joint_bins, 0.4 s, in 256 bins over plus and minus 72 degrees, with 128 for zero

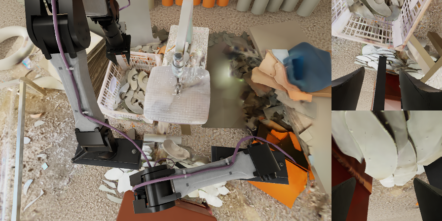R joints 109 177 63 21 0 46, -86 -50 151, 3 -5 -100, 89 -45 5, 87. L joints 6 127 89 -47 0 -2, 391 271 486, 8 1 -100, 15 -99 0, 52. Camera -75 0 1073, 38 9 -92, 9 -99 -5

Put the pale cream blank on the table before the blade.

128 128 128 128 128 128 255 128 128 128 128 128 128 148
